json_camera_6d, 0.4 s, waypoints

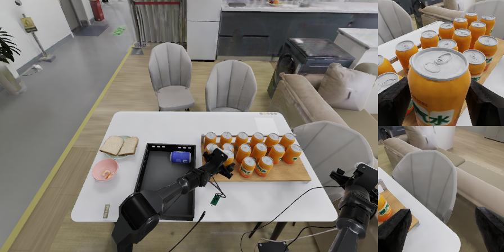R 617 201 660, 67 -11 73, 68 50 -54, 83. L 168 157 832, 62 -16 76, 69 58 -44, 65. Camera 895, 1 -70 -71
{"right": {"position": [0.617, 0.201, 0.660], "rotation": [0.305, -0.859, -0.411, 0.678, 0.499, -0.540], "gripper": 0.083}, "left": {"position": [0.168, 0.157, 0.832], "rotation": [0.369, -0.802, -0.469, 0.688, 0.575, -0.442], "gripper": 0.065}}

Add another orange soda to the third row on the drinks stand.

{"right": {"position": [0.617, 0.201, 0.660], "rotation": [0.307, -0.858, -0.412, 0.678, 0.501, -0.539], "gripper": 0.083}, "left": {"position": [0.203, 0.151, 0.856], "rotation": [0.187, -0.812, -0.552, 0.748, 0.482, -0.457], "gripper": 0.024}}
